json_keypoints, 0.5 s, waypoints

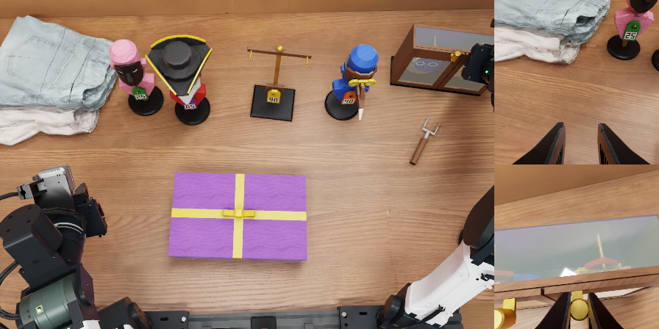R 506 -457 173, 72 -20 -67, -28 -96 -1, 12. L 234 321 205, 81 15 -57, 19 -98 1, 22. Camera 34 33 899, 33 -1 -94, -2 -100 0
{"right": {"points": [420.2, -432.8, 252.8, 510.5, -441.9, 172.7, 501.6, -472.5, 172.5]}, "left": {"points": [137.2, 302.4, 273.4, 238.1, 300.2, 205.1, 230.1, 341.2, 204.8]}}

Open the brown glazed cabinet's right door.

{"right": {"points": [365.0, -454.2, 253.0, 455.6, -459.0, 173.2, 449.9, -485.9, 173.1]}, "left": {"points": [137.2, 302.4, 273.2, 238.1, 300.0, 205.0, 230.2, 341.0, 204.7]}}
